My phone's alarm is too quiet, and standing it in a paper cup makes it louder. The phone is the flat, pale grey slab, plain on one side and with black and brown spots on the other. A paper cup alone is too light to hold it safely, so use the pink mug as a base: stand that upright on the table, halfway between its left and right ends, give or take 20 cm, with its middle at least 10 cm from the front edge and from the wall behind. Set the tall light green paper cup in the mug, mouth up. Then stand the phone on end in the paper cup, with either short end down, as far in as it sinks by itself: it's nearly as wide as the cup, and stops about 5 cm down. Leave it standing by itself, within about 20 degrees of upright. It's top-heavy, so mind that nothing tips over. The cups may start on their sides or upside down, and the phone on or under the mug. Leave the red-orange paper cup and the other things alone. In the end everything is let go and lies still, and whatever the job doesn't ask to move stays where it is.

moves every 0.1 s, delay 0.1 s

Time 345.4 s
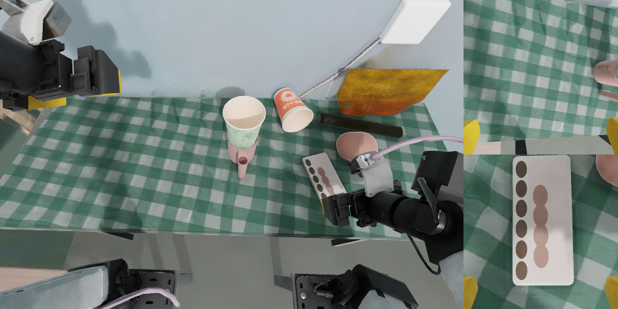C562 R569621288487587548597501524094 L446567314516590541598481503093

L486497500503502509500
L487498501502502509500
L487498501503502509500
L486497500504502510500
L487496499503502509500
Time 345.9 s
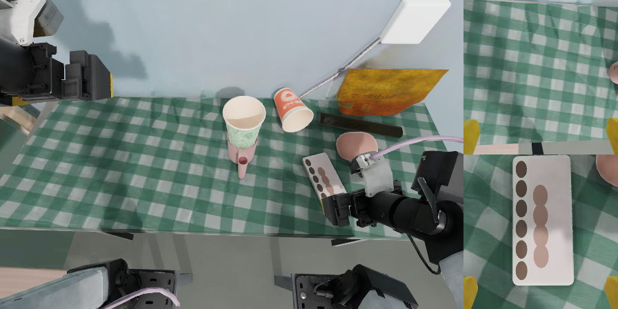C562 R569621288487587548597501524094 L443565313508589545600491499093

L490497500502501507500
L492499502501501504500
L493500502501500503500
L494500502
L495500502
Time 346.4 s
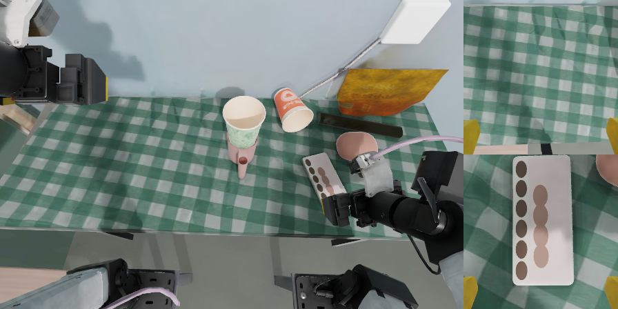C562 R569621288487587548597501524094 L441564313505588547600496498093

L495499502
L495499502
L495499502
L495499502
L495499502
L496499502
L497500502
L498500501
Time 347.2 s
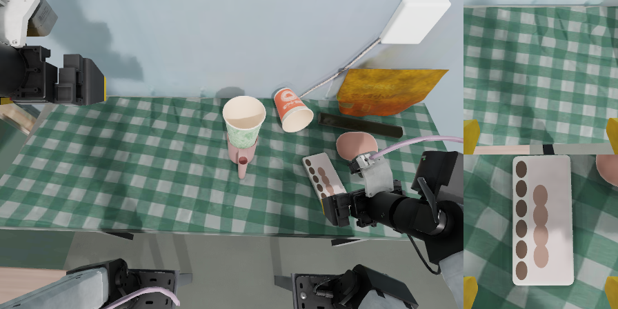C562 R569621288487587548597501524094 L440564313503588547600497498093

hold
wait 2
R499510506
R499521513
R496527513
R494529508495501501500
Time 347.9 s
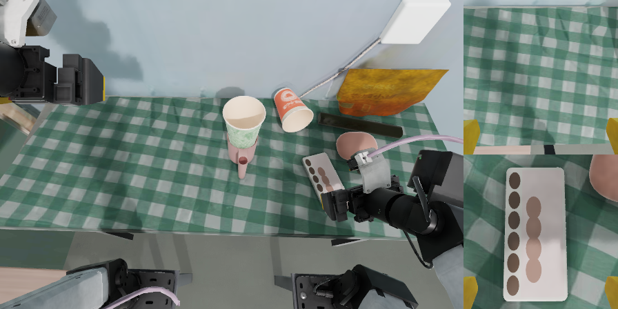C562 R569623292487584552597499525094 L440564313503588547600498498093

R496524505495502501500
R498519504496502500500
R499517503497502500500
R499514503497502500500
R499513501497502500500
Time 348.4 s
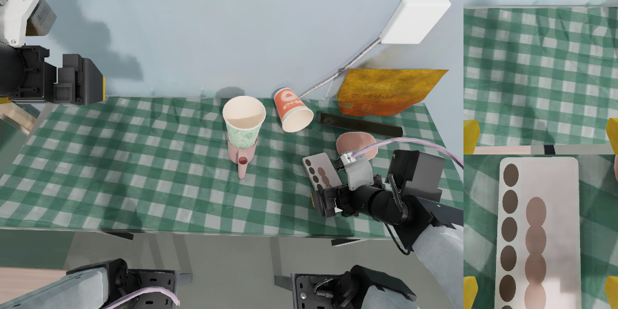C562 R568632295486585550597501526094 L440564313503588547600498498093

R498511501497502499500
R498511501497502499500
R499511502497502499500
R500510501497502500500
R500507499498502500500
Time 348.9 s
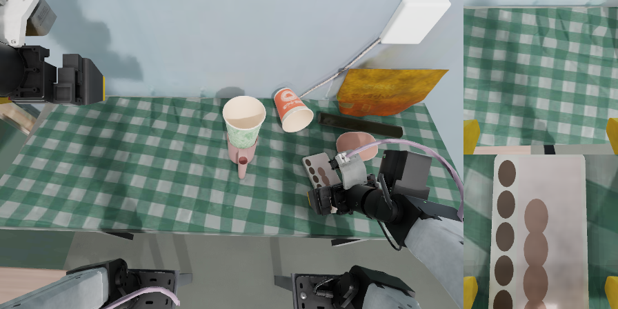C562 R567635297486586549597501526094 L440564313503588547600498498093

R500504498
R500503498
R500502499
hold
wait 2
R501501500499502499491
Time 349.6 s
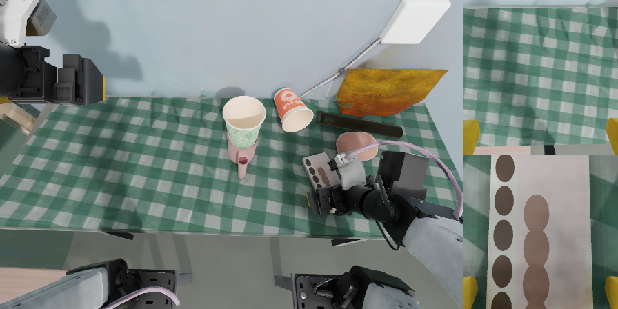C562 R567637297486586549597502526094 L440564313503588547600498498093

R501501500499501499491
R501501500499501499482
R500501500499501499482
R500501500499501499482
R501501500499500499482
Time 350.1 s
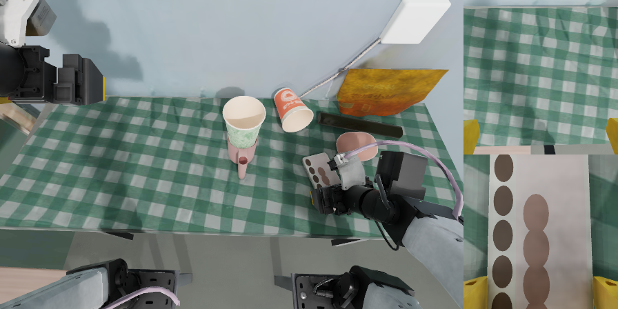C562 R567637297486586548597502525072 L440564313503588547600498498093

R501501500499500499491
R501501500499500499491
R501501500499500499491
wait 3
R500490501
R499478502499501501490
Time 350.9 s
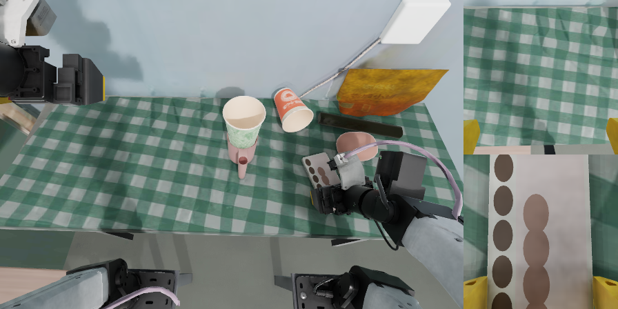C562 R567637297486586548597502525072 L440564313503588547600498498093

R494461507500503504490
R489448515502505506490
R480437528505509511490
R474432535506513515490
R468434533503517519490
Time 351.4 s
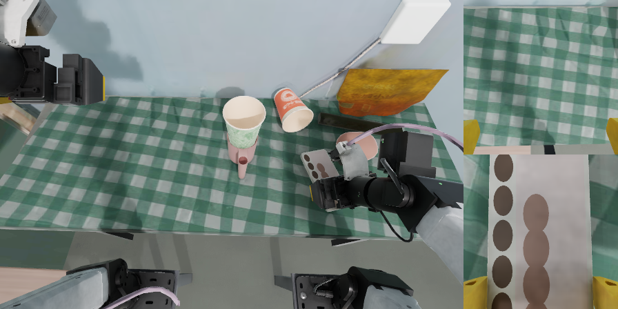C562 R562625297483589541597509521072 L440564313503588547600498498093

R465438530500518522490
R463440528498519524490
R462440527497519524490
R461441525496518524490
R461442524495518525490
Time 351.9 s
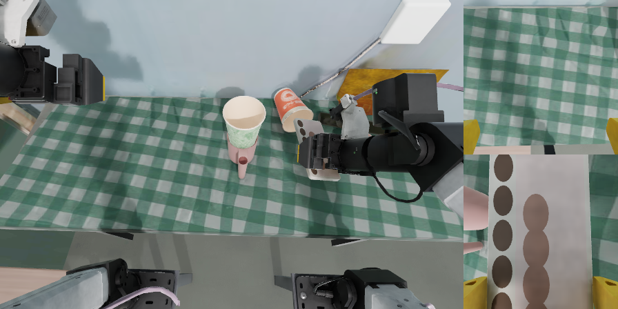C562 R549606307472587541595530500072 L440564313503588547600498498093

R462443522493518525490
R463444520492517525490
R464445519492517524490
R465447517491516524490
R466448515490515523490
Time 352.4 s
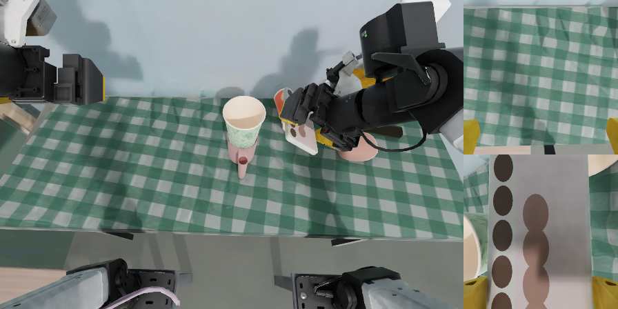C562 R538591314461584538584549478072 L440564313503588547600498498093

R467450514489515523490
R468452513489514523490
R470454511488514523490
R472456509486513522490
R473457507486512522490
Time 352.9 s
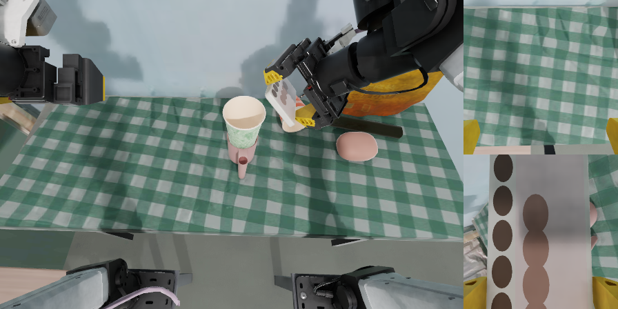C562 R526577320448579532562561451072 L440564313503588547600498498093

R475459507486512521490
R476460505485511521490
R478462504484511521490
R479464503484511520490
R481466501483510520490
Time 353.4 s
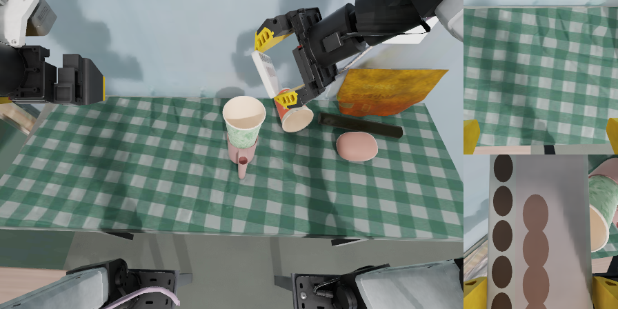C562 R519568324438574525539558428072 L440564313503588547600498498093

R483467499482509519490
R484469498482509519490
R486470499482509519490
R488472498481509518490
R490473496480508518490
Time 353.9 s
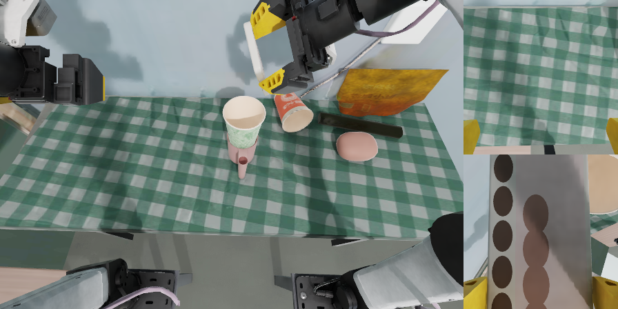C562 R514562325429568517519542411072 L440564313503588547600498498093

R492474496480508517490
R494475496480508517490
R495476496480508516490
R496477495479507516490
R496482496482506515490
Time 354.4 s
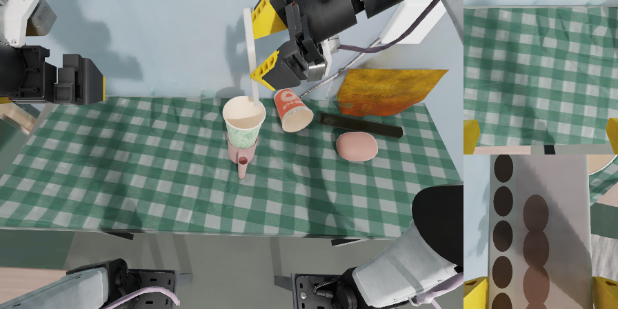C562 R511560323422562507504516401072 L440564313503588547600498498093

R497486497485505513490
R497487496490503511490
R498492496493502509490
R499497497495501508490
R500497497497501507490
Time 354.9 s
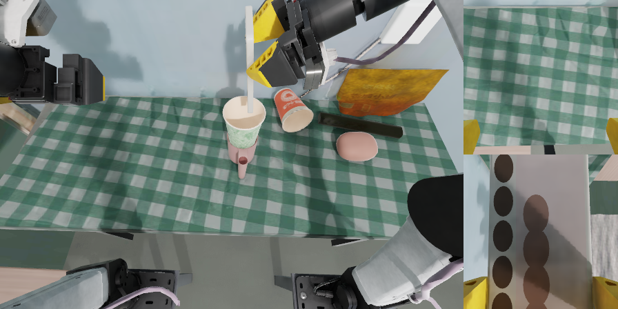C562 R510560323418557502497500400072 L440564313503588547600498498093

R500493495499500507490
R500487494500500507490
R500483493502500507490
R500480493502500507490
R501480492502500507490
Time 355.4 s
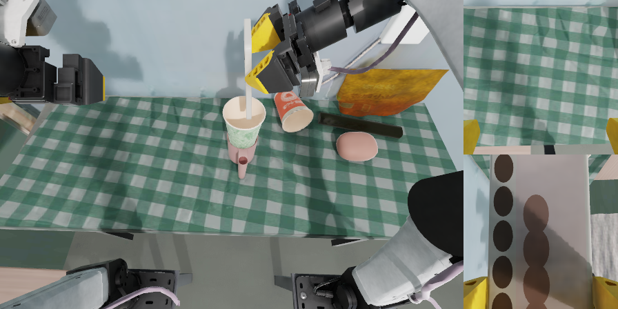C562 R510564324417556501496496400072 L440564313503588547600498498093

R501479492503500507490
R501479492503499507490
R501478492503499506490
R501477492503499506490
R500477493504500507490
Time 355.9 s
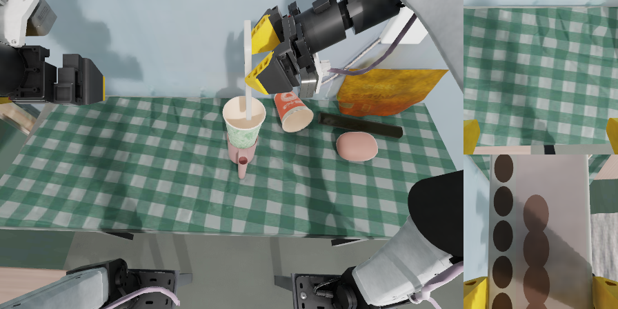C562 R510565324417556500496495400072 L440564313503588547600498498093

R500477494504500507490
R500477493504499507490
R501478492503499506490
R501478492503499506490
R500477493504499507490
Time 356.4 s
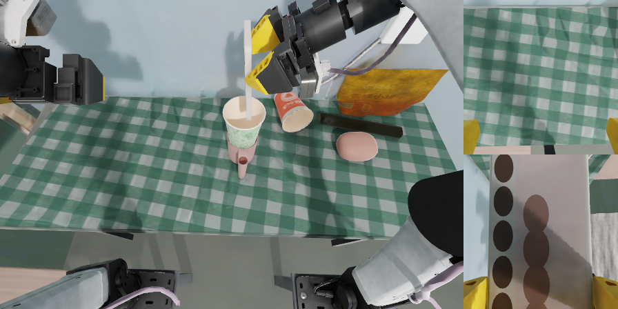C562 R510565324417556501496495400072 L440564313503588547600498498093

R500477494504500507490
R500477493504499506490
R501477493504499506490
R501477493504499507490
R500477494504500507490
R500477493504499507490
R501478493504499506490
R500477493504499506490
R500478493504499506490
R500477493504499506490
R500477493504499506490
R498480493504499507490
R496483493504499507490
R495488492504499506490
R495491489503499506490
R496491489502500506490
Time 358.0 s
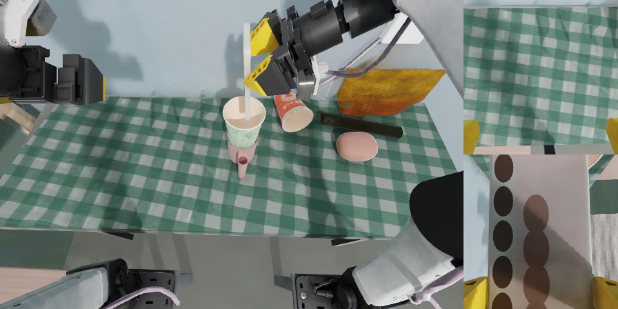C562 R510567325417556502496497400072 L440564313503588547600498498093

R497492488501499506490
R497495489500499505490
R497496490499499504490
R497496492499499504490
R497492493502499504490
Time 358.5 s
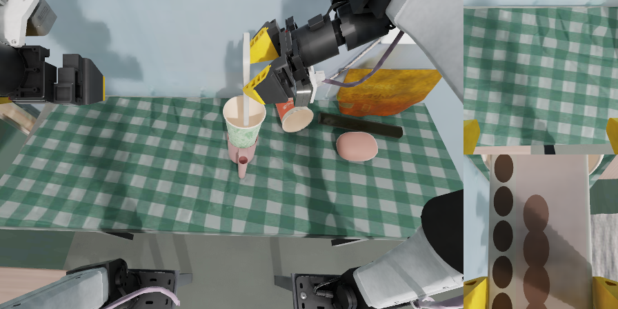C562 R510570324416554502495497400072 L440564313503588547600498498093

R498493493502499504490
R498490492502499504490
R498486492503499505490
R498483492504499505490
R498481492504499505490
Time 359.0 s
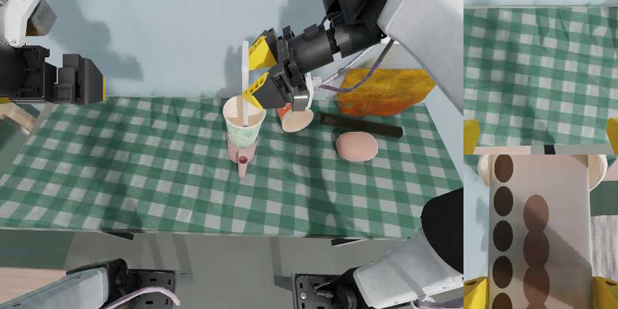C562 R510573324416555501495495400072 L440564313503588547600498498093

R498479492504499505490
R498479492504499505490
R498479492504499505490
R498479492504499505490
R498479492504499505490
R498479492504499505490
R498481493503499505490
R498487495502498504490
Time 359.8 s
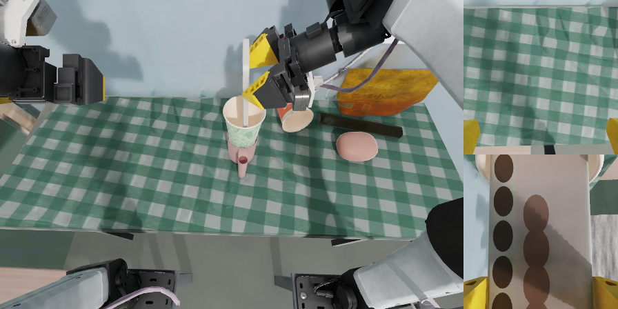C562 R510571323416554503495497400072 L440564313503588547600498498093

R498494498
R499497500
R499497500
R499497500
R499497500
R499497500
R499498500
R499498501
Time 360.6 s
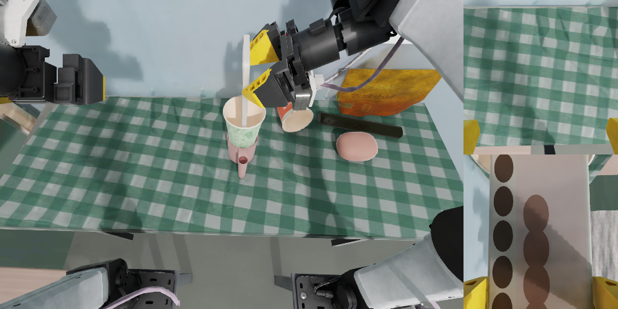C562 R509569322414552502496497400072 L440564313503588547600498498093

R499498501
R499499501
R499499501
R499499501
R499499501
R500499501
R500503502
R501508503
R502514503
R503520503
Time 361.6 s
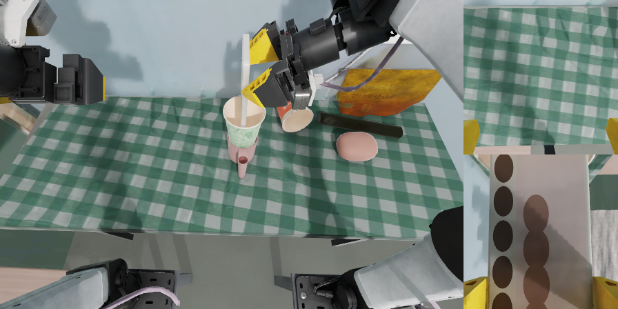C562 R509569322414551502497499400072 L440564313503588547600498498093

R503524502
R502523501
R502517500
R503516499
R503514499
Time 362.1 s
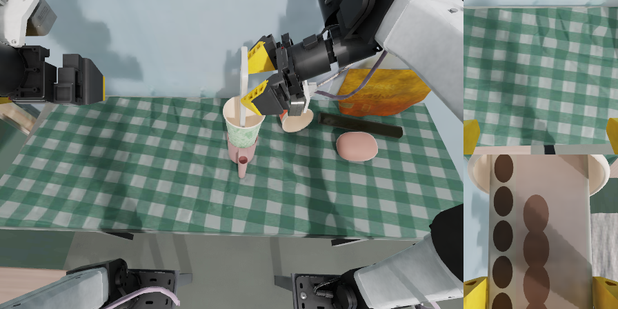C562 R509575323414551502497499400072 L440564313503588547600498498093

R502515498
R503512498
R503511498
R503512498
R503515499
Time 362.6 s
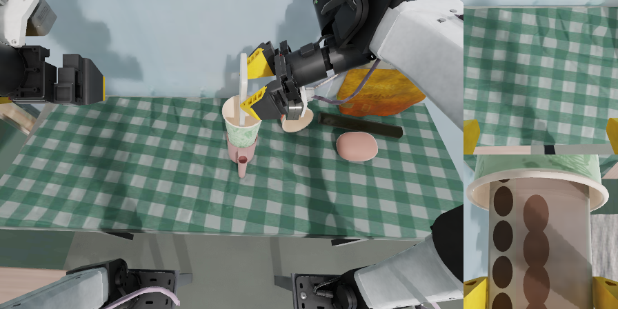C562 R508578323413550501498499400072 L440564313503588547600498498093

R503515499
R504515500498502497490
R504515500498502497490
R505515500498502496490
R505515500497502496490
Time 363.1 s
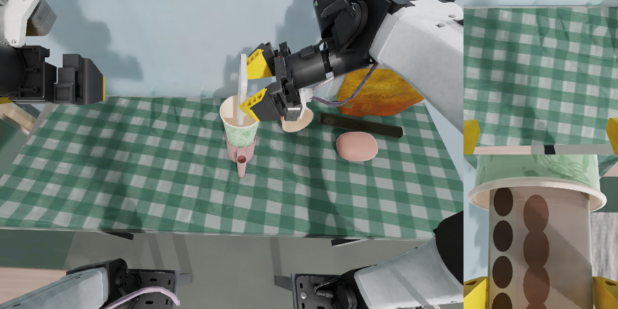C562 R508578322412548502498500400072 L440564313503588547600498498093

R505515501497502496490
R505514501497502496490
R505514501498502496490
R505514501498502496490
R505514501497502496490
R505514501497502496490
R505514501498502496490
R505514501498502496490
R505515500497502496490
R505515500497502496490
R505515500497502496490
R505515500497502496490
R505514500497502496490
R505514501498502496490
R504514501497502496490
R504514501497502496490
R504513502497502496490
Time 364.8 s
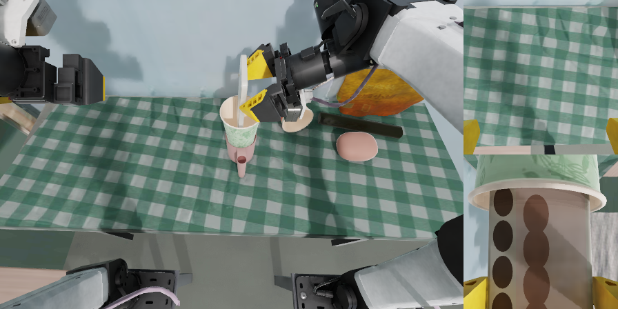C562 R508578322412548502498500400072 L440564313503588547600498498093

R504513502497502496490
R504513502497502496490
R504513502497502496490
R504513502497502496490
R504513502497502496523
R504513501497502496523
R502509502498501498514
R500500502
R499498502
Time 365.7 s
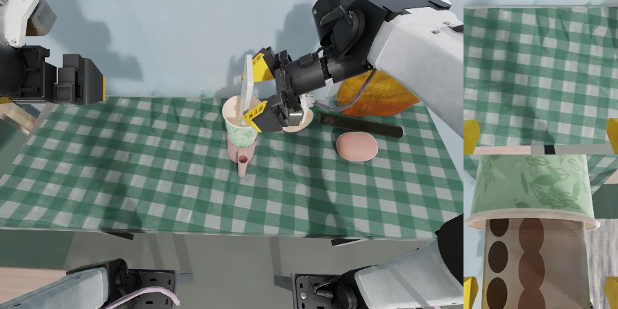C562 R509582322415552502497498400093 L440564313503588547600498498093

R499497502
R499497502
R499497502
R503494502
R508491502
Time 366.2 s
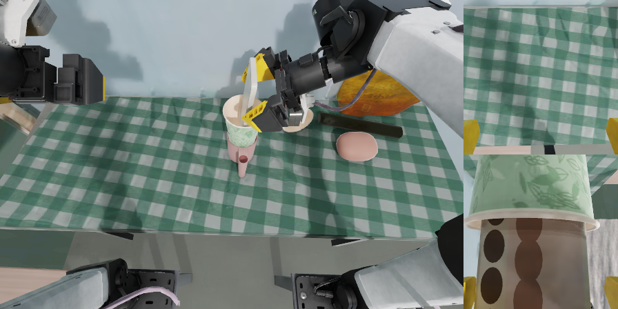C562 R510582322415552502496498400093 L440564313503588547600498498093

R513485503
R515477505505499503500
R520468506508498503500
R524464506508497504500
R526463507509497504500
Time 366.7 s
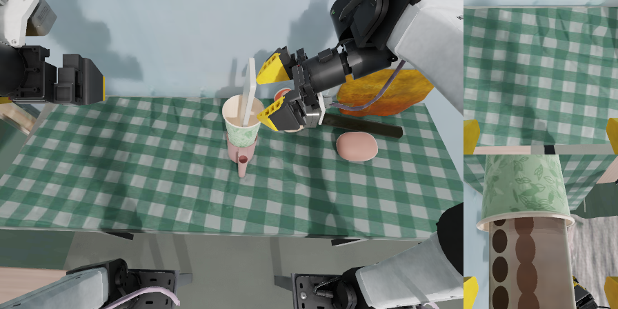C562 R518579320416554500494490401093 L440564313503588547600498498093

R525464508511496504500
R514473507511496504500
R505481508512496505500
R498487505509497504500
R497488504506498504500
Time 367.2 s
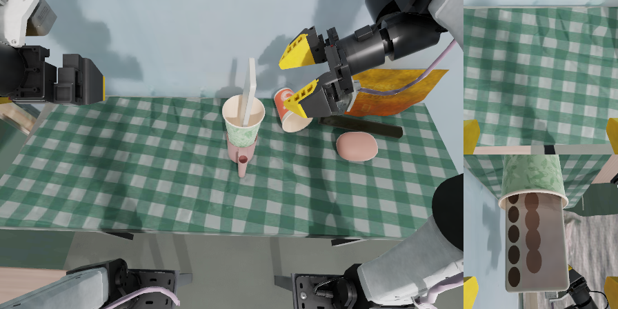C562 R526572321416554501495494400093 L440564313503588547600498498093

R497488504505499504500
R497488504505499504500
R497488504505499504500
R497488504505499504500
R497488504505499504500
R497488504505499504500
R498490504504499504500
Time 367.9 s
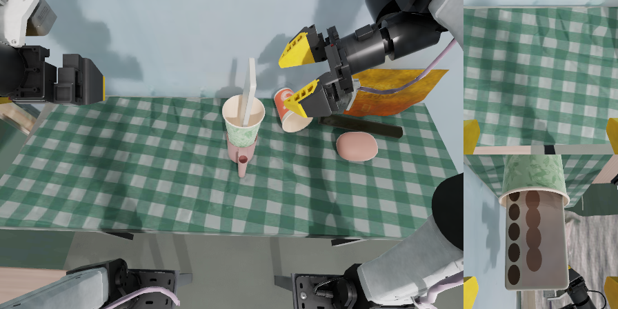C562 R526571321416554501496495400093 L440564313503588547600498498093

R498493503502500503500
R499497502
R500498501
hold
hold
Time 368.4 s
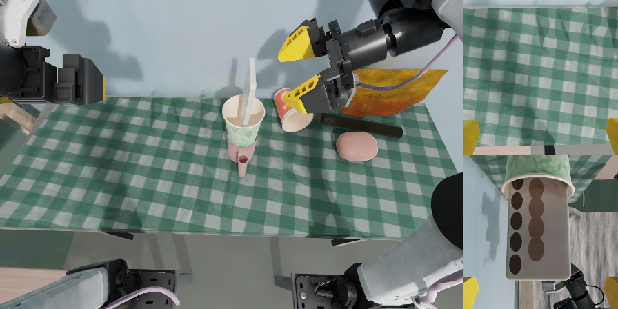C562 R525569322414551502497498400093 L440564313503588547600498498093

hold
hold
hold
hold
hold
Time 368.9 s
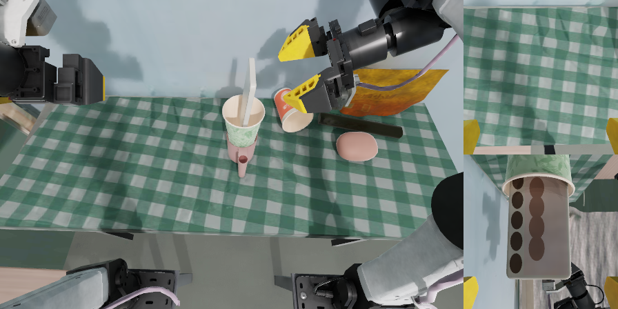C562 R525569322414551502497499400093 L440564313503588547600498498093

hold
hold
hold
hold
hold
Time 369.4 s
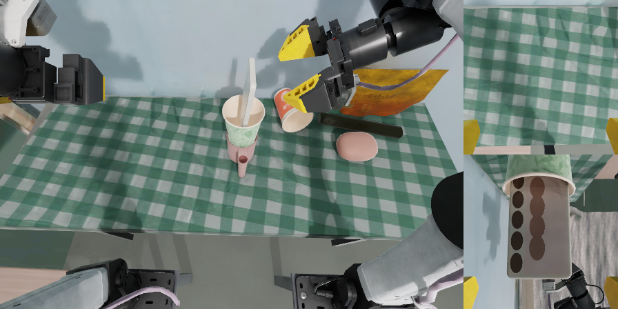C562 R525569322414551502497499400093 L440564313503588547600498498093

done
